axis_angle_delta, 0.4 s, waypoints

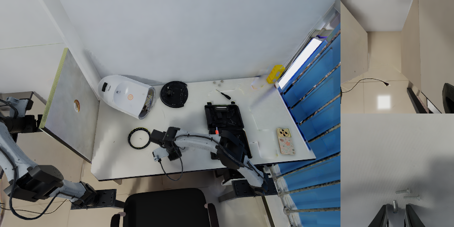R 192 -2 17, 0 -1 -100, 95 32 -1, 18. L 273 567 300, 47 -1 -88, 0 -100 1, 98. Camera -102 15 956, 51 -2 -86, -6 -100 -1

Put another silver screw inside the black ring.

right position: -0.2 -0.2 -0.3; rotation: -0.86 0.48 -0.18 0.5; gripper: 1.8
left position: 0.0 0.0 0.0
